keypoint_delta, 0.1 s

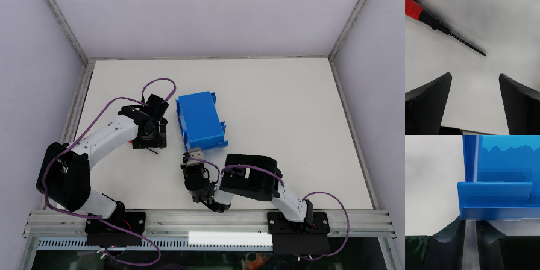R -74 905 419, -25 7 96, 97 5 25, 11. L -204 869 438, -12 93 35, 99 10 8, 56. Camera 942, -2 88 48, 100 2 0

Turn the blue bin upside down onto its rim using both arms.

R505511496514511503493507497 L508505503441495526451482464
